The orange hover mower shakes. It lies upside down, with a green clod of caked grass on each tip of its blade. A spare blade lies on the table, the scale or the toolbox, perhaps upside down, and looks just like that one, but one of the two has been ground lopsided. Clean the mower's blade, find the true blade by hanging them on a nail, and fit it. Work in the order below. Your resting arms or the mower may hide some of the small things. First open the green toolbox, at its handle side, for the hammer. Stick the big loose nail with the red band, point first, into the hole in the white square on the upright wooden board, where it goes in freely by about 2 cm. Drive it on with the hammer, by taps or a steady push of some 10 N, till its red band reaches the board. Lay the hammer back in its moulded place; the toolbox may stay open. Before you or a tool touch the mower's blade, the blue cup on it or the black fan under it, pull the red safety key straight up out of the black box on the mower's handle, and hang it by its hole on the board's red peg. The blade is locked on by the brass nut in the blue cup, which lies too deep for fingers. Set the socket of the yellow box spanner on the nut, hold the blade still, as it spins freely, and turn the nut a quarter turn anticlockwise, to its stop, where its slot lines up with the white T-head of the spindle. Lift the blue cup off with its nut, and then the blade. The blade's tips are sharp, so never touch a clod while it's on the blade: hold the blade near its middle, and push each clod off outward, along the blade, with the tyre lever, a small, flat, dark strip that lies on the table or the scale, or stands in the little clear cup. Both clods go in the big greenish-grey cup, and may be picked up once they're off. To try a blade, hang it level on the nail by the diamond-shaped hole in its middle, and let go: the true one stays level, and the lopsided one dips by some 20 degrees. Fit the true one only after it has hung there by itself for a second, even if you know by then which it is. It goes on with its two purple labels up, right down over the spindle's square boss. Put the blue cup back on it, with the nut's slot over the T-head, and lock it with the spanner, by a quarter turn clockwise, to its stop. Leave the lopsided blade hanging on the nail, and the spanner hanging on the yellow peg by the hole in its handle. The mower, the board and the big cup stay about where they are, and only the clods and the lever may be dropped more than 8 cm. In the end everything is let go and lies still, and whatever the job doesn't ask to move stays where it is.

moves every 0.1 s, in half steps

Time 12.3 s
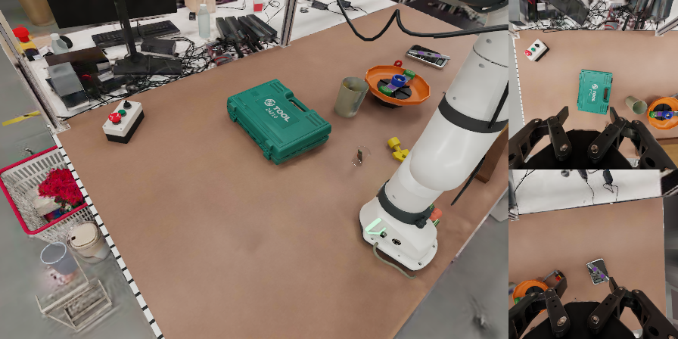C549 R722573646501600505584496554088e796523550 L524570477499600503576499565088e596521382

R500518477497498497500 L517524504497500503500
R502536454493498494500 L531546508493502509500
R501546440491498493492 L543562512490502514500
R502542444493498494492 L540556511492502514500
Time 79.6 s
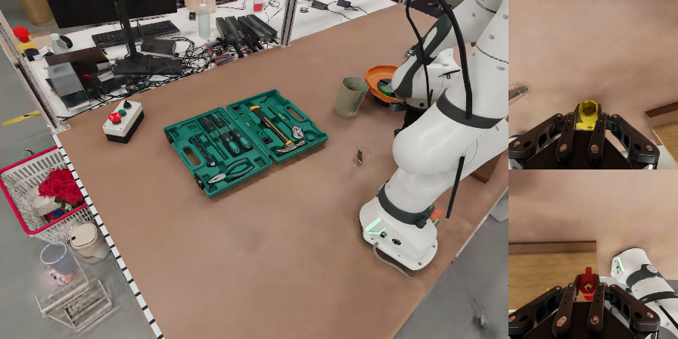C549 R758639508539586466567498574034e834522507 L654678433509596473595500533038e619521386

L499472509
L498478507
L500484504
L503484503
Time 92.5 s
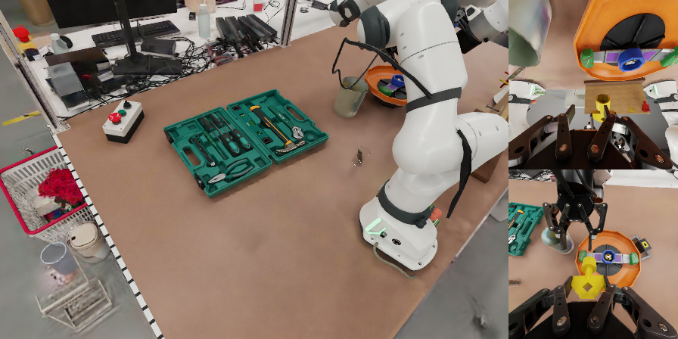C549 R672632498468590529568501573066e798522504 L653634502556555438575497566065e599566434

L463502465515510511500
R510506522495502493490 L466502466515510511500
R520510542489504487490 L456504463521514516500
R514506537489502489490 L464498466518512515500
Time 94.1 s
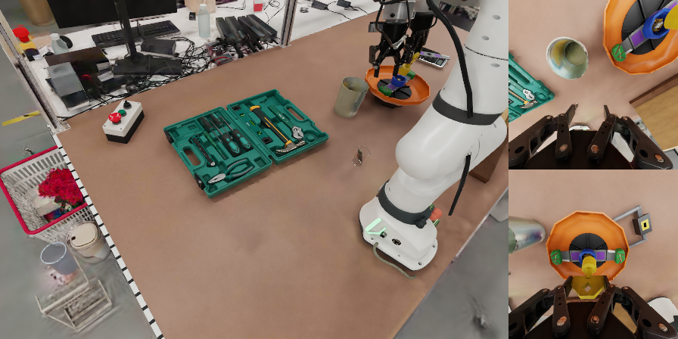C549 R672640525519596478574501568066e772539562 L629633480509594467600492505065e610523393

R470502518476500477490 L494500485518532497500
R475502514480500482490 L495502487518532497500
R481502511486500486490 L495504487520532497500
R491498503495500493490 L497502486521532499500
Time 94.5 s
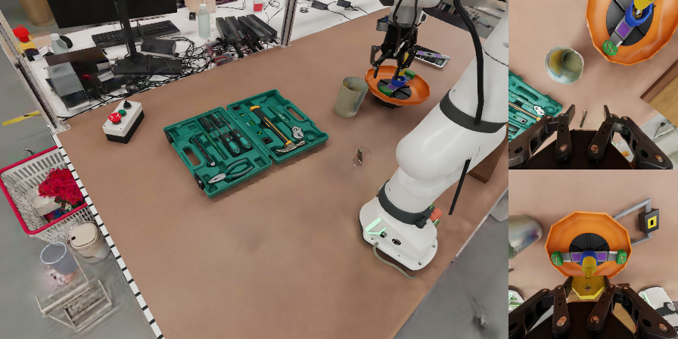C549 R668641527531589466574500567066e763550567 L628634477504598479597492479065e615519382

R496496500 L496500484521532499500
L498500488518532497500
L497502486518532497500
L496502489520532497500
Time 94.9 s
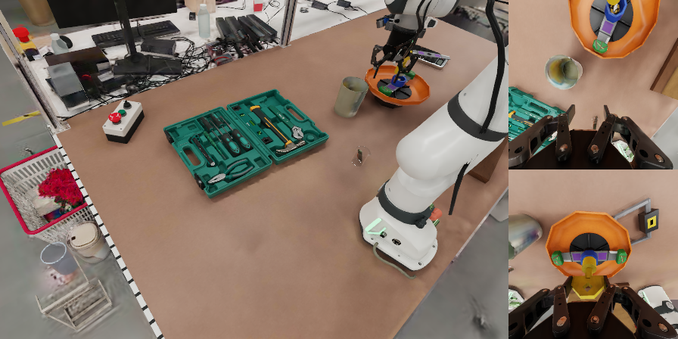C549 R668640527531589466574500567066e762551566 L626634475501600492589496455065e621517371

L497500486520532497500
L498500488516526496500
L501500491512518498500
L502502499506508498500
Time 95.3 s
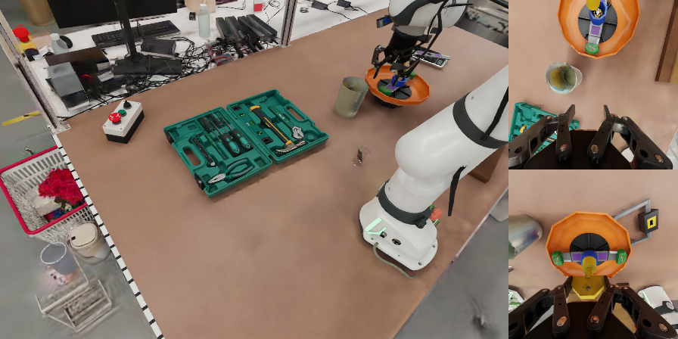C549 R668640527531589467574500567066e762551566 L626634472502600503580500440065e625517362

hold
hold
hold
hold
hold
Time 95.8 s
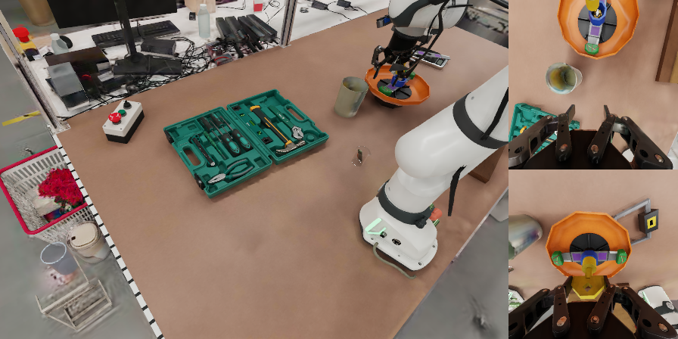C549 R668640527531589467574500567066e762551566 L626634473502600503580500440065e625517362

hold
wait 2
R506502493
R508506488498500501490
R512506487
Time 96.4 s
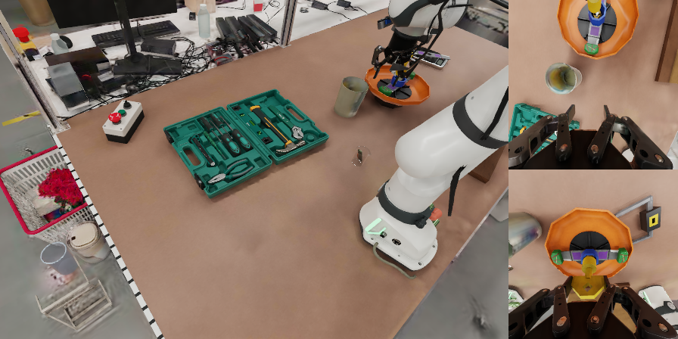C549 R669641526531589466574500567066e762550566 L626634473502600503580500440065e624517362

R508504493
R507506495
R502510495498500501490
R505514496
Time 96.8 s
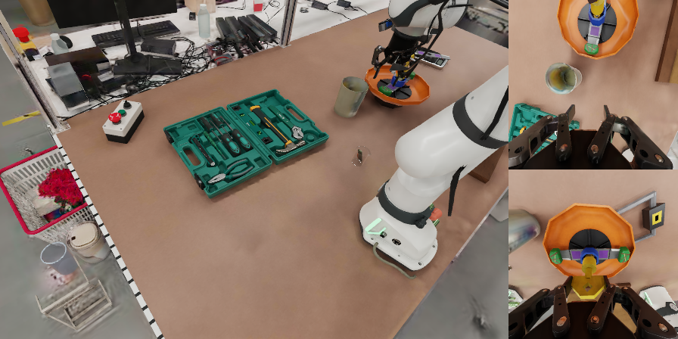C549 R670643525531589466574501567066e763550567 L626634473502600503580500440065e624517362

R502508499
hold
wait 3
R500506500
R500512500
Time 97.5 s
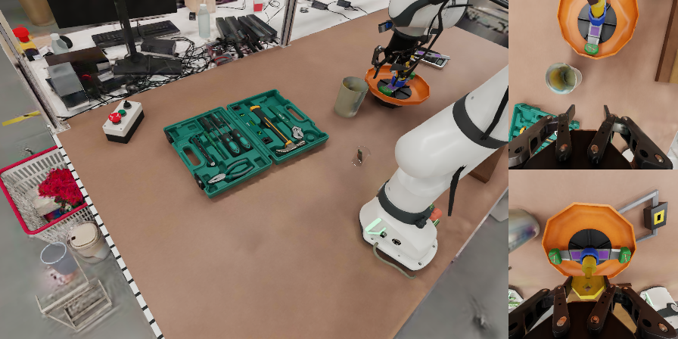C549 R670644524531589465574501567066e763550567 L626634473502600503580500440065e624517362

R500514500
R498514501
R498514501
R499514503
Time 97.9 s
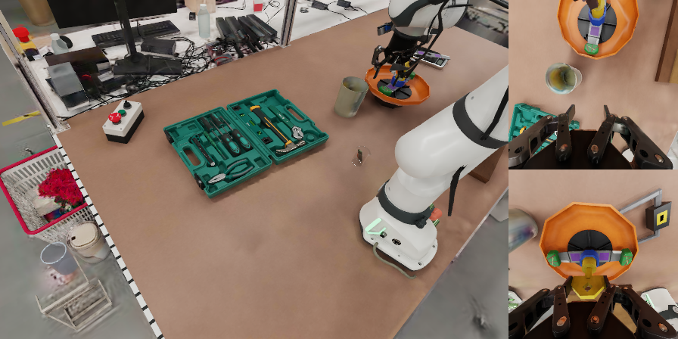C549 R670646524531589465574501567066e763551568 L626634473502600503580500440065e624517362

R501516502
R501514502
R500512500
R498514501
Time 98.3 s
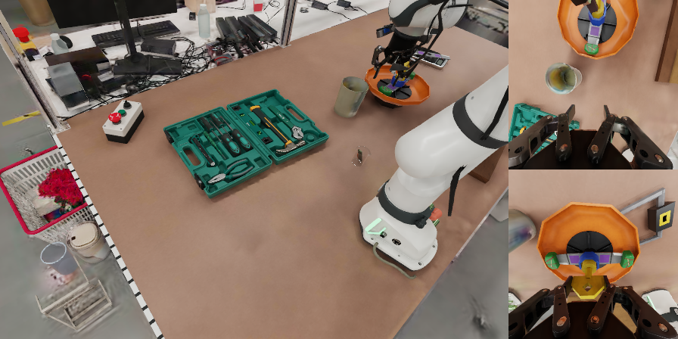C549 R670649524531589465574501567066e762552568 L626634473502600503580500440065e624517362

R498516501
R498514501
R500508500
R501508502
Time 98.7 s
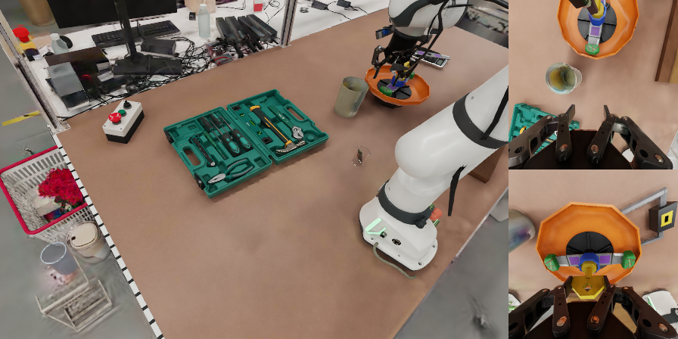C549 R670650524531589465574501567066e762552568 L626634473502600503580500440065e624517362

R500500500
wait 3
R500500500500510500490 L514502503501510504500
R501500502500520500490 L527506509505520507500
R501500502498530501490 L542510516508530510500
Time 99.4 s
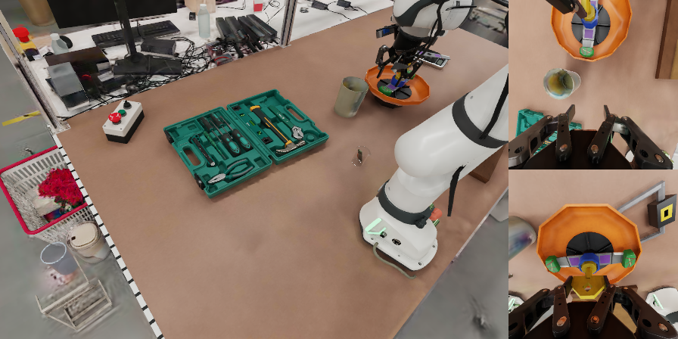C549 R670650525527588462580501559066e764551569 L630634474500600505573503432065e625517363

R503498501500536500490 L544512520508536510500
R500498500501538502490 L546512519506536511500
R500498500501538502490 L546512521507536512500
R500500500501538502490 L546512521507536512500
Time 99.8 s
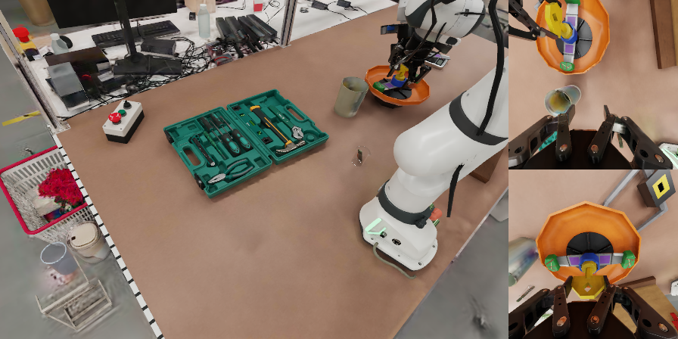C549 R670650525516589456594501535066e770546569 L640636478494599510551512415065e625517366

R500500500500538500490 L546512521507536512500
R500500500501538502490 L546512521507536512500
R500500500499538503490 L547512523507536512500
R500500500499538503490 L548512520505536513500
